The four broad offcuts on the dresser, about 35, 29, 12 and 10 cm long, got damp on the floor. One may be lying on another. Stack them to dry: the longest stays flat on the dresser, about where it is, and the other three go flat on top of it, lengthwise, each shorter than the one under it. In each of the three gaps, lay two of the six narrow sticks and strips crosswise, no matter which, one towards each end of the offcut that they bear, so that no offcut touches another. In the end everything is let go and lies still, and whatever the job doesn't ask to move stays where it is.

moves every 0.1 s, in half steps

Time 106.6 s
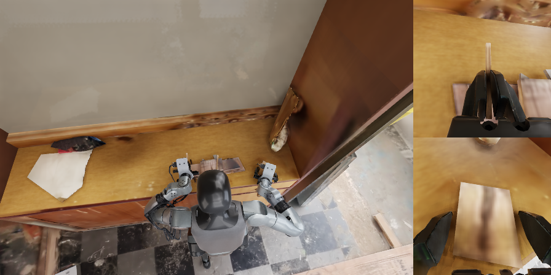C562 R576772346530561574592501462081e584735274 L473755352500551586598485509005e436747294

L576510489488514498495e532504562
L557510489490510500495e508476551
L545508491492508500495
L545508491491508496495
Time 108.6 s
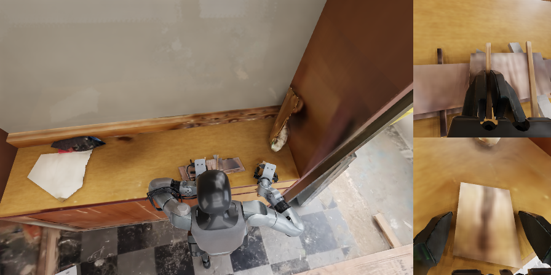C562 R576772346530561574592501461081e584735274 L493762349511559580598482500005e442734314

L509500498
L507500497
L507500497
L507500497
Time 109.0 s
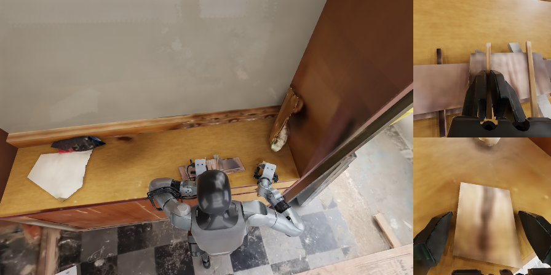C562 R576772346530561574592501461081e584735274 L493762349511559580598482500005e442734315

L505500497
L504500499
hold
hold
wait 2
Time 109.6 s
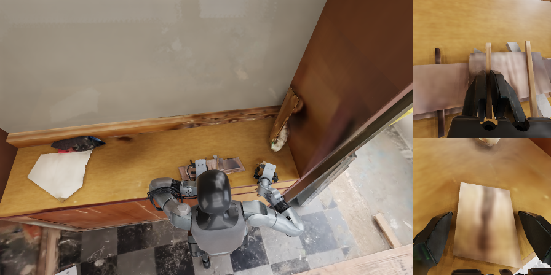C562 R576772346530561574592501461081e584735274 L494762349512559580598482499005e442734315

R500500500500500500460 L500498500500500500517
R500500500500500500460 L500498500500500500517
R500500500500500500460 L498498500500498500513
R500500500500500500460 L496498501
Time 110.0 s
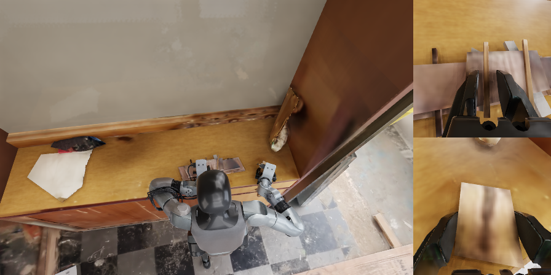C562 R575772346530561574592501462065e584735274 L494762349513559580598482498021e442734315

R500500500500500500460 L496500501
R500500500500500500460 L496500501
hold
R498484500 L498492502
